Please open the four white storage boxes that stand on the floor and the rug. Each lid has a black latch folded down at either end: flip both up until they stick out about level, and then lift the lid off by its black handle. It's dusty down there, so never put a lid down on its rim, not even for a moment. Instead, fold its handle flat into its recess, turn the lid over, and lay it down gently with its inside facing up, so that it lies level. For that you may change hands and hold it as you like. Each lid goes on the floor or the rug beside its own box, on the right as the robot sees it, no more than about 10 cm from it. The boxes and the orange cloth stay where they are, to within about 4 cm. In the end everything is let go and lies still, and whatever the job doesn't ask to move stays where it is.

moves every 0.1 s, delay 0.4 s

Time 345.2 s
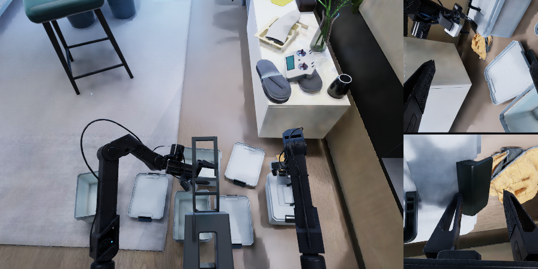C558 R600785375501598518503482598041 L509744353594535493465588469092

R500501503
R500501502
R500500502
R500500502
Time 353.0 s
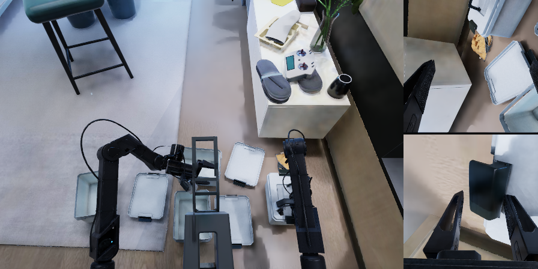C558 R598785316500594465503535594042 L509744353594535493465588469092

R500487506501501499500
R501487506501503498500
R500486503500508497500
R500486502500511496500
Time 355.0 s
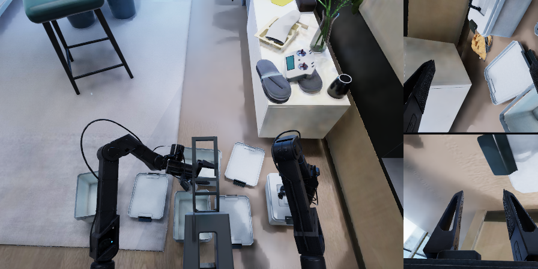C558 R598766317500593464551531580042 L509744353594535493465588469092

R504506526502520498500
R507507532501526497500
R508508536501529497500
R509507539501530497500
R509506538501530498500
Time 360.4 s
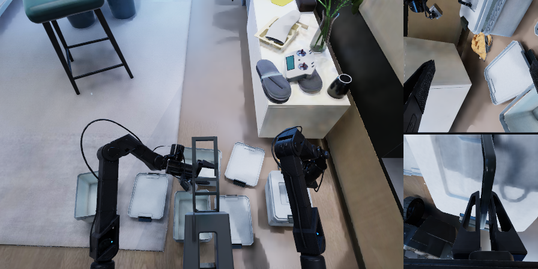C558 R601770345476594478597524496008 L509744353594535493465588469092

R475494500496501507492
R464490500493501510492
R457485501492501512492
R452479501491500514492
R451474499490500515492
R453470498490499515492
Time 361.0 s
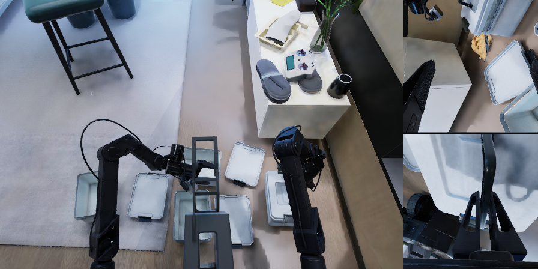C558 R593767344469591473595530493008 L509744353594535493465588469092

R459468497491499513492
R466470497492499512492
R475475497493499509492
R485484498496499506492
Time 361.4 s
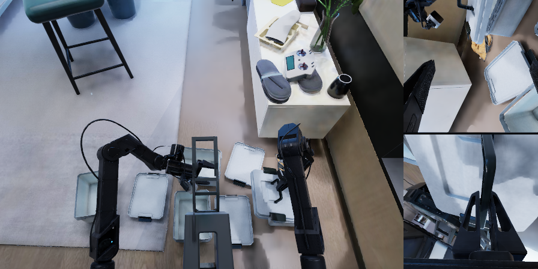C558 R575757343452579461588546486008 L509744353594535493465588469092

R494493500498499503492
R498498500
hold
hold
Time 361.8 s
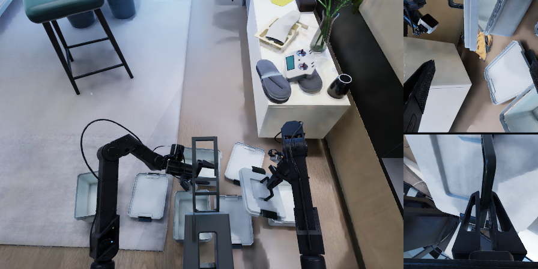C558 R564748342444569453582555483008 L509744353594535493465588469092

hold
hold
hold
hold
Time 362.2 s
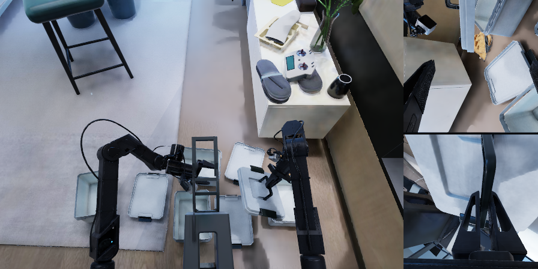C558 R564747342444568453581556483008 L509744353594535493465588469092

hold
L514502495
L544502483
L570498467500501498500
L564493464499502497500
L533494479
L509495498
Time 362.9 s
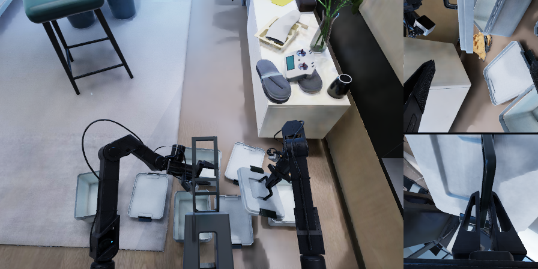C558 R564747342444568453581556483008 L514746351593536494464588469092

L500497508501497499500
L500498505
L500499503
hold
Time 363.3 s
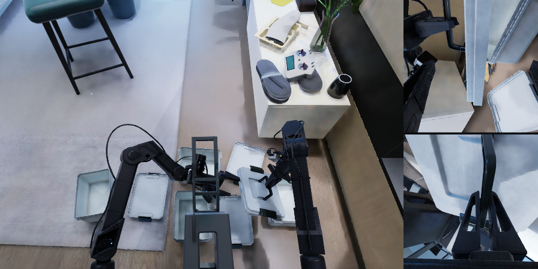C558 R564747342444568453581556483008 L531744341594534490465588469092

hold
L504501500500500500475
L509503499500500500475
L509503499500500500485
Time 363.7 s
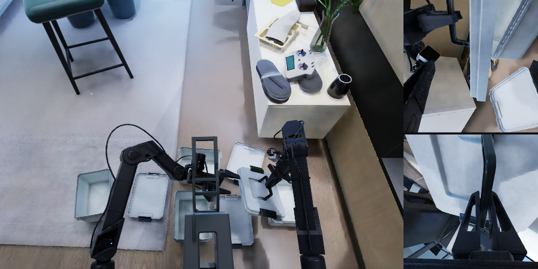C558 R564747342444568453581556483008 L531744342594533492466589469092

L510504497
L510503498
L510502498
L507502496
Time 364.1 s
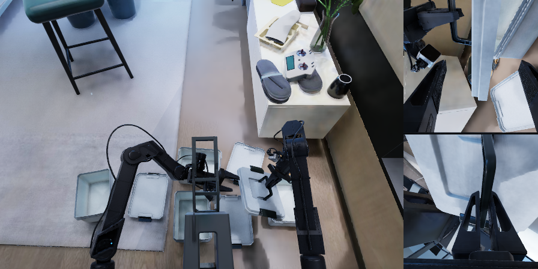C558 R564747342444568453581556483008 L533745342594533492466589469068

L507502496
L507502497
L508502497
L507502497
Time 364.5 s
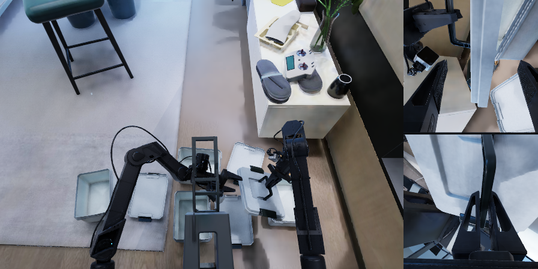C558 R564747342444568453581556483008 L535746343594533493466589469068

L507502497
L506502497
L505501497
L505501497
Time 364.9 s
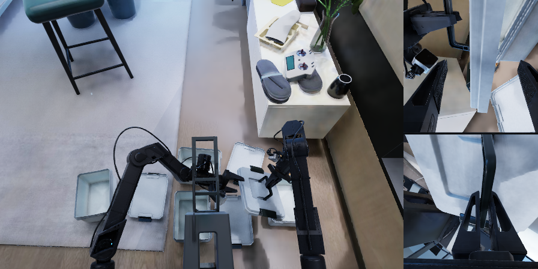C558 R564747342444568453581556483008 L538747342594533493466589469068

L505501497
L505501497
L504501497
L504501497
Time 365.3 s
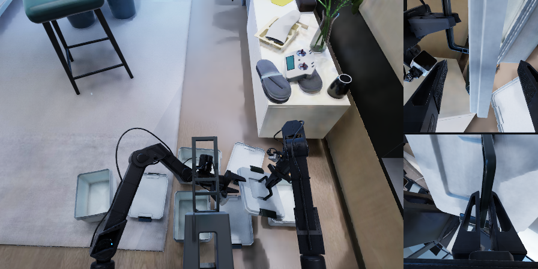C558 R564747342444568453581556483008 L539747342594533493466589469068

L505501497
L505501497
L505501497
L505501497
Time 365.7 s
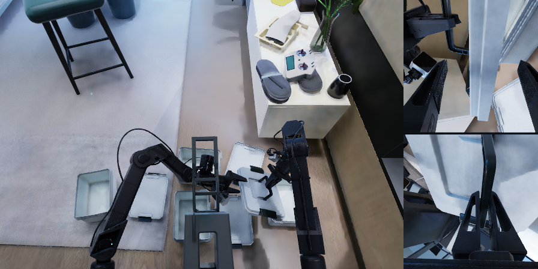C558 R564747342444568453581556483008 L540748342594533493466589469068

L505501497
L505501497
L503501497499501500460
L502500497499500500460
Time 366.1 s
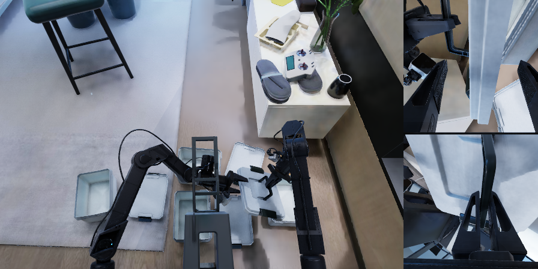C558 R564747342444568453581556483008 L541748342594533493466589469068

L502500498500500500460
L502500498500501500466
L502500498500501500478
L501500498500500500482
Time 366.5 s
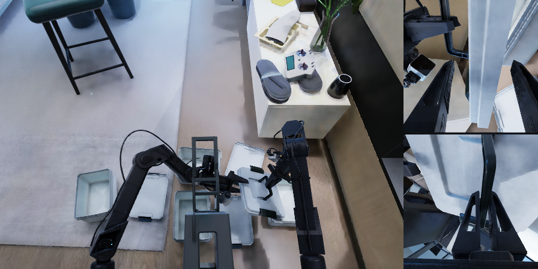C558 R564747342444568453581556483008 L542748342594533492466588468035

L501500498500500500482
L501500498500500500482
hold
hold
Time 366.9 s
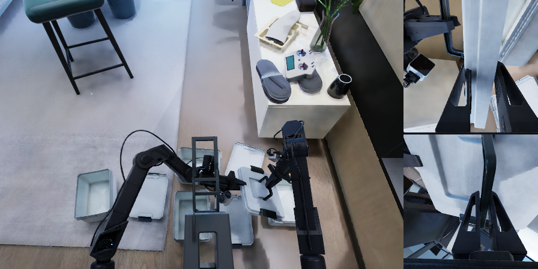C558 R564747342444568453581556483008 L542748342594533492466588468019

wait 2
R500500500501500500525
R500500500501500500525
R501501500500500499519
L499498503
L499498503
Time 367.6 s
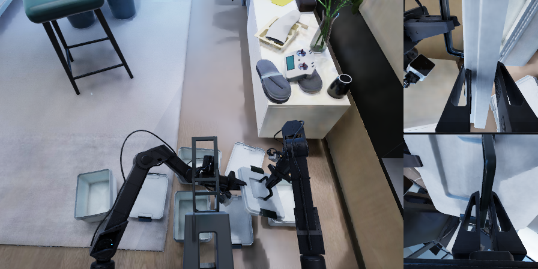C558 R564747342443568453581556483014 L543749342594534493465588468019

L499498503
L500498503
L500498502
hold
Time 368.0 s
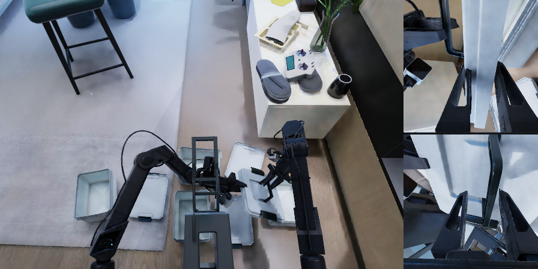C558 R564747342444568453581556483032 L543749340594534492465588468019

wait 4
R500502505500499499500
R500505510500499497500
R499507514501498497500
R498508515501498497500
R498507515501498497500
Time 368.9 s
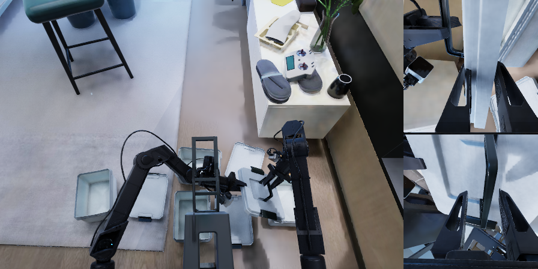C558 R564747342445568452582554482032 L543749341594534492465588468019

R498507515501498497500
R496502513501498497500
R493497512501498498500
R490492510501498499500
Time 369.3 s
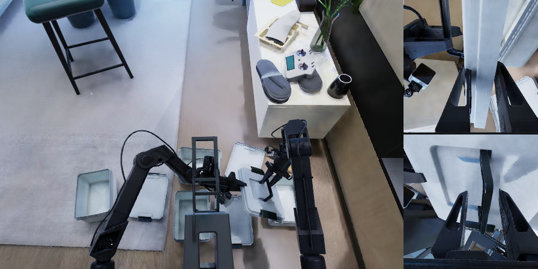C558 R564750347450571451585549484032 L543749341594534492465588468019

R489490508
R487490505
R486490504501500502500
R484492503501501504500
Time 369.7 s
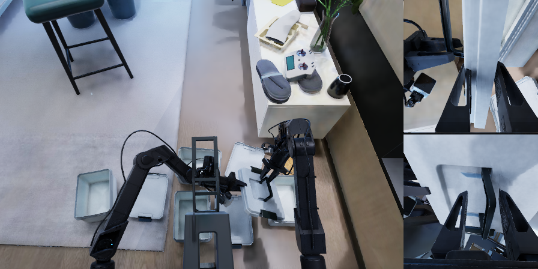C558 R562750351454574450588545486032 L543749341594534492465588468019

R484495503501501505500
R484498501501501504500
R484500500500501504500
R486502498500500504500
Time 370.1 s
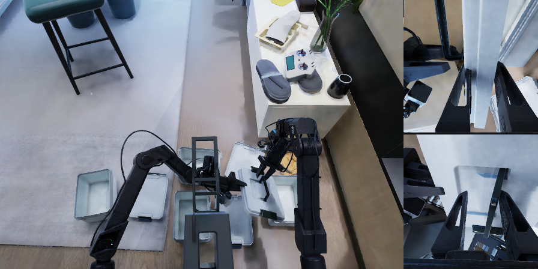C558 R557747352453573450588546485033 L543749341594534492465588468019

R489504497500500503500
R491505496500501503500
R493505496
R496505497
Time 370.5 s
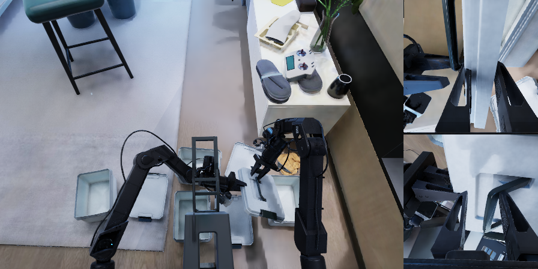C558 R551747353449571452585550485033 L543749341594534492465588468019

R497504497
R497505497499500501500
R497505497
R498504497
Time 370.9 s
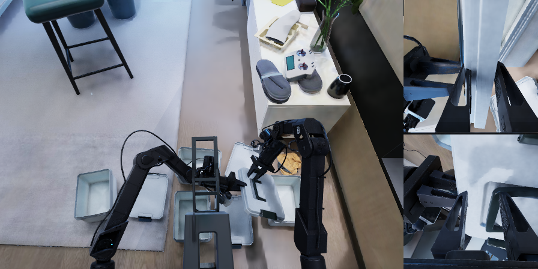C558 R548748353447571453584553484033 L543749341594534492465588468019

R499502498
R502496500
R504491502
R506487504
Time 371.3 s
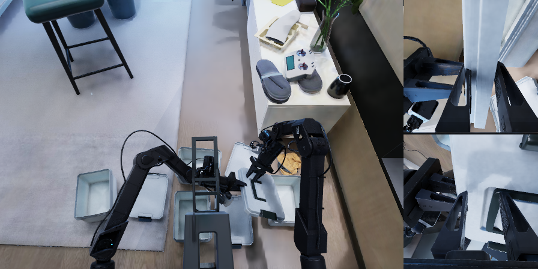C558 R548750352446570453583553484033 L543749341594534492465588468019

R506487506
R506486507
R506486506
R507486506
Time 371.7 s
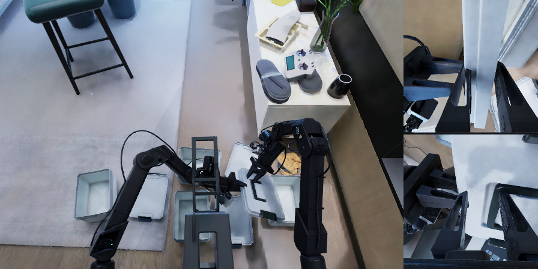C558 R548748352446569451583553483033 L543749341594534492465588468019

R507486506
R505491505
R502496503
hold
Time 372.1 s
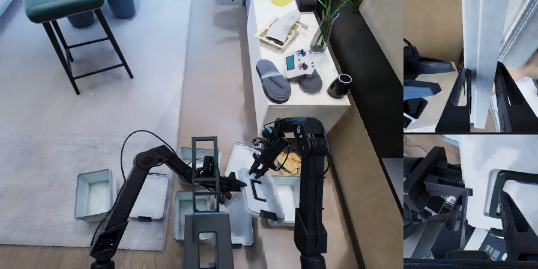C558 R551743354446569451583553483033 L543749341594534492465588468019

hold
hold
R504502498500500498500
R508507496501499496500
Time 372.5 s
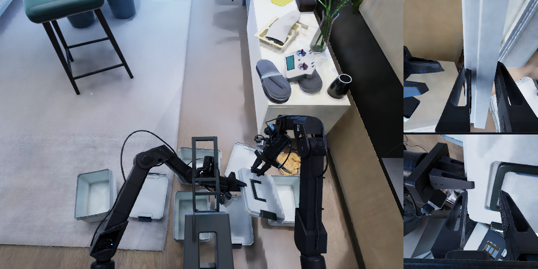C558 R552741355446569451583553484033 L543749341594534492465588468019

R505509495501499497500
R501511495
R495510495
R492510495
R490508495500500502500
R491507496
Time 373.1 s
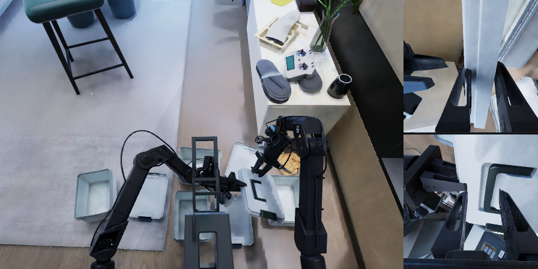C558 R553743354449572452585551485033 L543749341594534492465588468019

R493507496499501502500
R493507496
R495506496
R496505497
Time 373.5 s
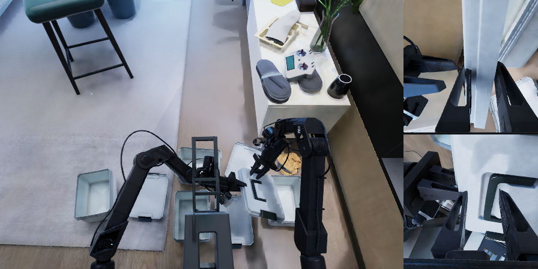C558 R551746353448572454585551485033 L543749341594534492465588468019

R497505497500500501500
R497506497
R497505496
R497505497
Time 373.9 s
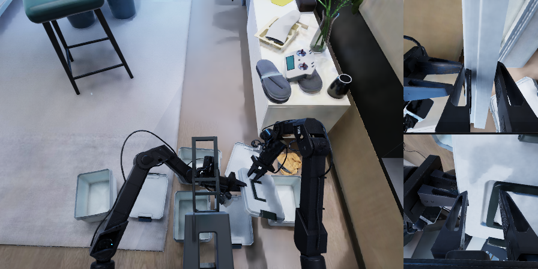C558 R549748353447571454584552484033 L543749341594534492465588468019

R498503497
R499503498
R502497500
R504492502
